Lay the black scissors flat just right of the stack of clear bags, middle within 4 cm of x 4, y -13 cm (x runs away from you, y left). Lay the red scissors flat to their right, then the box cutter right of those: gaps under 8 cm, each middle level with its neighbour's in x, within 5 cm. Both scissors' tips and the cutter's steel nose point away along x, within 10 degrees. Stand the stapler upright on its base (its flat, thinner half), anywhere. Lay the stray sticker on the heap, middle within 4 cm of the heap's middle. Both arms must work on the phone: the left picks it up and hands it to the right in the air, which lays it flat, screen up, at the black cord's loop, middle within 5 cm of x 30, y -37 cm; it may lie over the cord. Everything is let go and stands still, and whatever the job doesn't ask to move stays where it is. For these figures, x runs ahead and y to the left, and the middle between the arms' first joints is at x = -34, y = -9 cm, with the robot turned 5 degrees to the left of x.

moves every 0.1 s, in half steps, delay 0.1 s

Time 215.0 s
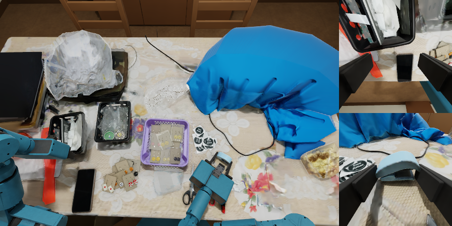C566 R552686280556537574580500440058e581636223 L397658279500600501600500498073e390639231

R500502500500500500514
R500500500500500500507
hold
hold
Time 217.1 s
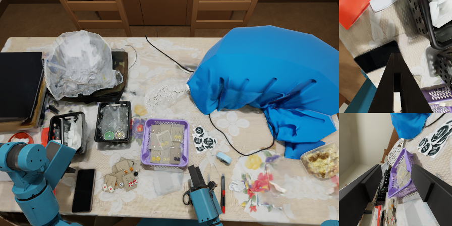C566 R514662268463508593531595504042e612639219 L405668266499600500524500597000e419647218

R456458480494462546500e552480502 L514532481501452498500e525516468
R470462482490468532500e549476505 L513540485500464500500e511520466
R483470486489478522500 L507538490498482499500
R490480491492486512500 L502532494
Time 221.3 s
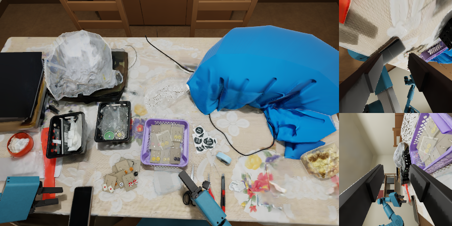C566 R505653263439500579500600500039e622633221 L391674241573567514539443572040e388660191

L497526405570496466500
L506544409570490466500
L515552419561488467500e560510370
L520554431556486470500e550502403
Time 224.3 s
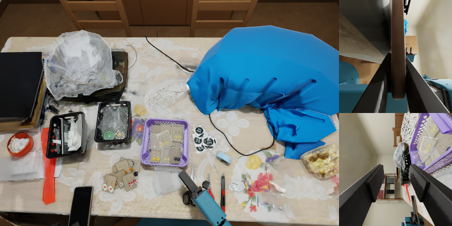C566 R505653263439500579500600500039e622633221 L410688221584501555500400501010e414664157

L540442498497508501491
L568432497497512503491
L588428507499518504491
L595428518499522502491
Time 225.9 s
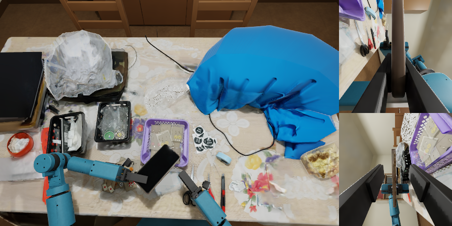C566 R505653263439500579500600500039e622633221 L481653260597500474500400500010e424652206

L539502536498518499491
L526500525500512500491
L513500512500506500491e473490525
L503498503e477502507
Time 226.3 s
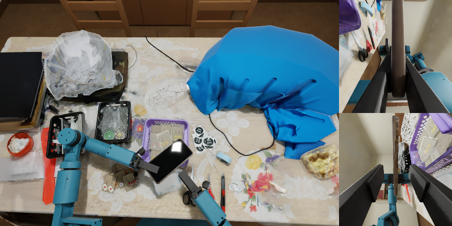C566 R505653263439500579500600500039e622633221 L487652266593499464500400501010e420647218

L497504497
hold
hold
hold
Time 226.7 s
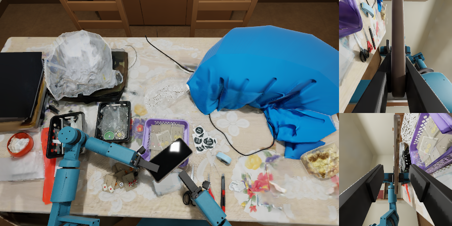C566 R505653263439500579500600500039e621633221 L486654266594501465501400501010e417647219

R489502515500500500493
R476502530500500500493
R469498536500500500489
R466498540500500500492
R473498533
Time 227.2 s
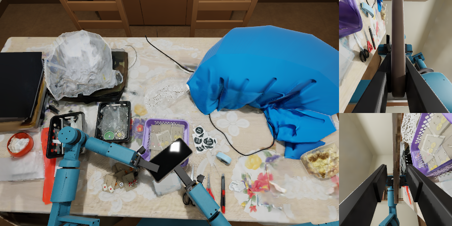C566 R500654270439500579500600499027e618632224 L486654266594501465501400501010e417647219

R479498525e487502502
R489500513500500500493e496506494
R497500503500500500493
R500500500500500500487
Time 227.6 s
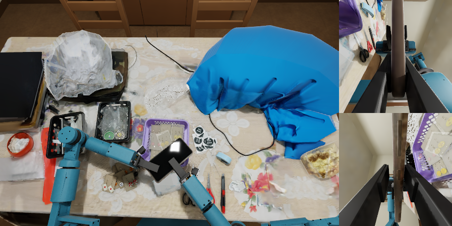C566 R497653274439500579500600499021e615632225 L486654266594501465501400501010e417647219

R500500500500500500488
R500500500500500500490
R500500500500500500493
R500500500500500500494
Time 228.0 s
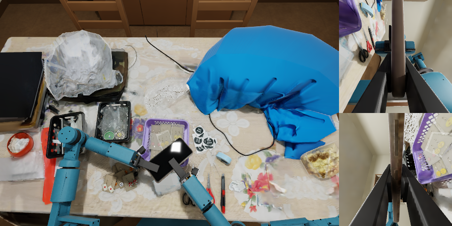C566 R497653274439500579500600500009e615632225 L486653266594500465500400501010e417647219

R500500500500500500495
R500500500500500500495
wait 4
L499498502500500500531
L500500500500500500531
L500500500499500502522
L500500500500500500507
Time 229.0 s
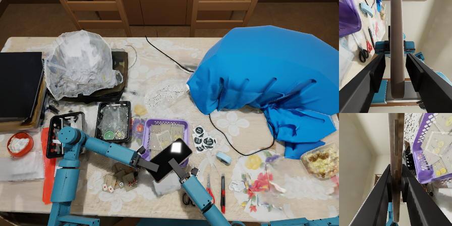C566 R497653273439501579500600499009e615632225 L486653266594500465500400500040e417647219

hold
hold
hold
R522502509 L476500509
R542502520 L452500518
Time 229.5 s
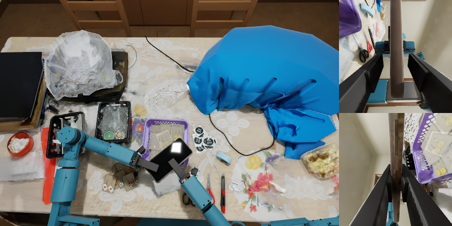C566 R498654274439501579500600499009e617631224 L486653266593500464500400500040e415646220

R573510542492512498491 L435500527
R592518555485522495491 L425500531e431486531
R603522560481530494491e548504473 L440500523e440488525
R604524563477532493491e542506474 L460502514
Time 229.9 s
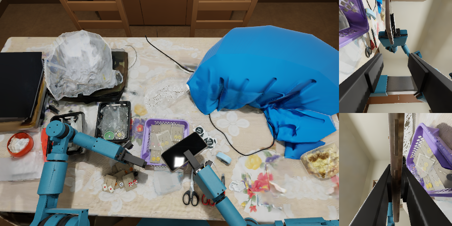C566 R516657285451510586502599490009e626629223 L471654272594500465501400500040e406644224

R604528561475532494491 L481500507
R605524559477532495491 L495500503
R607524553475532494491
R610524550475532494491e527494488
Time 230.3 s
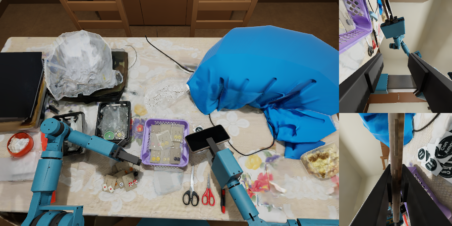C566 R539664297474530592502595470009e633627220 L470653272594500465500400500040e403643226

R612524544475532494491e528498484
R614530538472532495491 Le487502500
R612530536472530495491 Le485502500
R610530535475530494491
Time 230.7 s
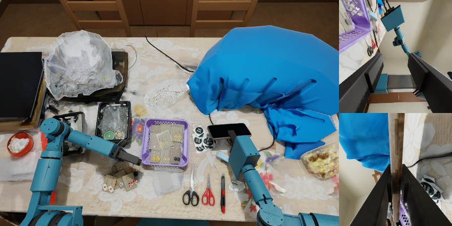C566 R563670305496549587497587450009e638625219 L470653272593500464500400500040e402644226

R600528530478528495491e509504490
R586528525480524496491e502514486
R556536514486516498491
R529534509494508498491
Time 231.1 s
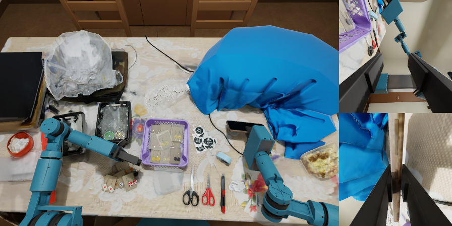C566 R581677310513561578491579440009e639625218 L470653272593500464500400500040e401644226

R512532502
R504526499
R500514500
Re496510492 Le489500501
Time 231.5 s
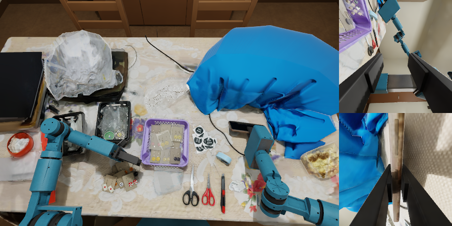C566 R582682310514562577490579439009e639626217 L470653272593500464500400500040e401644226

Re498510493 Le489500501
hold
hold
hold
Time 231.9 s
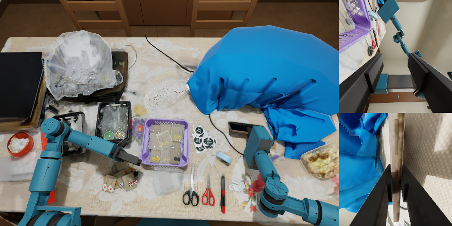C566 R582682310514562577490579439009e638627217 L470653272593500464500400500040e400644226

hold
hold
R500500500500500500540
R500500500500500500540
R500500500500500500532
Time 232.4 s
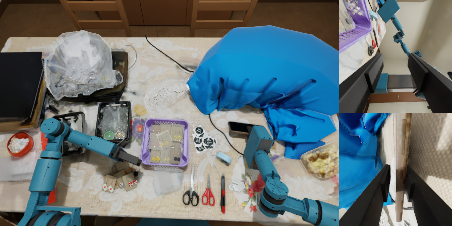C566 R582682310514562578490579439034e638627217 L470653272593500464500400500040e400644226

R500500500500500500517
hold
hold
hold
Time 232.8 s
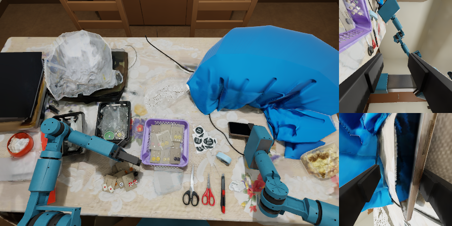C566 R582682310514562578490579439050e638627216 L470653272593500464500400500040e400644226

hold
R499500485
R495500471
R493500464
R495500465
R495496465
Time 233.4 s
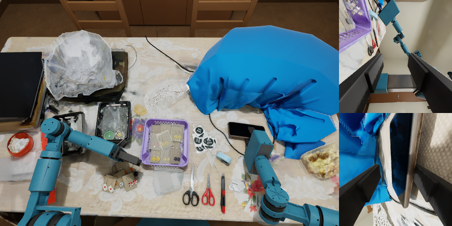C566 R581682304514561578490579439051e639629215 L470653272593500464500400500040e400644226

R495492465
R493468468
R495444471e502506492
R494450479e499508491
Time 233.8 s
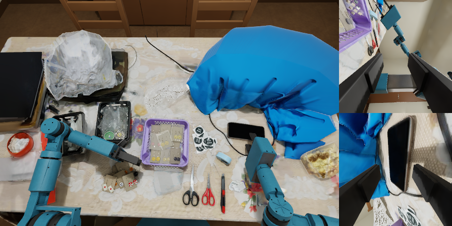C566 R581675297515561578490579440051e640630213 L470653272593500464500400500040e400644226

R495466484
R499484491
R499496497
hold
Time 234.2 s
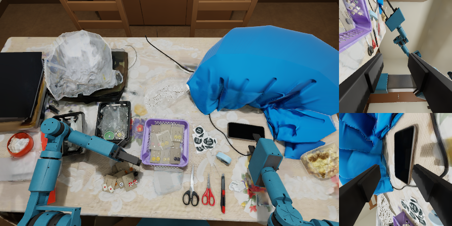C566 R580671295514561578490579439051e640630212 L470653272593500464500400500040e400644226

hold
hold
hold
hold
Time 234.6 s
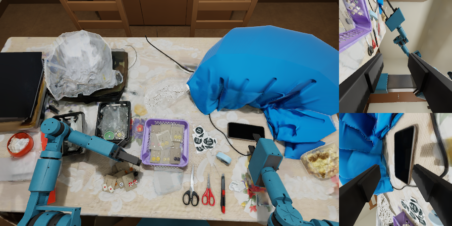C566 R580671295514561578490579439051e640630212 L470653272593500464500400500040e400644226

hold
hold
hold
hold
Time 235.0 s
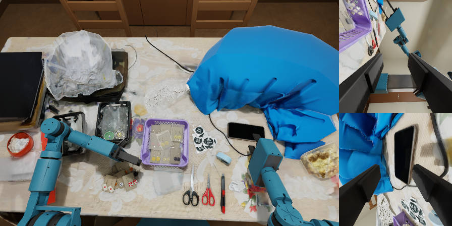C566 R580671295514561578490579439051e640630212 L470653272593500464500400500040e400644226

hold
hold
hold
hold
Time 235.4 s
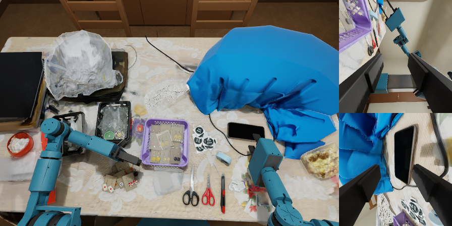C566 R580671295514561578490579439051e640630212 L470653272593500464500400500040e400644226

done
